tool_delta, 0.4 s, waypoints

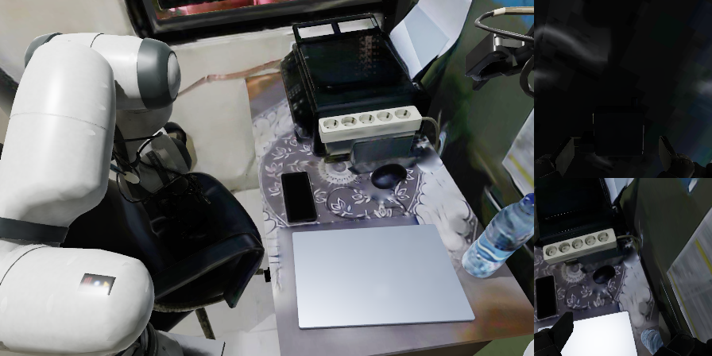R 306 305 406, 7 87 50, 98 2 -18, 89. L -347 911 677, 7 100 -6, 62 0 78, 89. Camera 712, -7 75 66, 100 9 0

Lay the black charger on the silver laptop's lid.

L500500548500501498500
